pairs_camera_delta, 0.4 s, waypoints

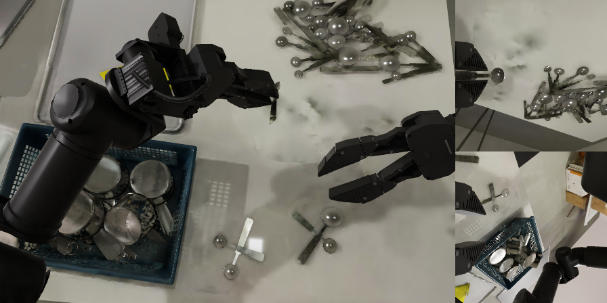R 156 44 609, -84 38 38, -49 -83 -26, 37. L 69 -100 698, 72 8 69, 62 -52 -59, 13. Camera 782, 0 -33 -95

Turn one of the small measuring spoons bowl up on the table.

R: position x=-2 y=+70 z=+38 rotation rx=+0.3 ry=+17.3 rz=-8.8 grip=+1 | L: position x=+1 y=+0 z=+56 rotation rx=+14.4 ry=-17.5 rz=+14.3 grip=-13
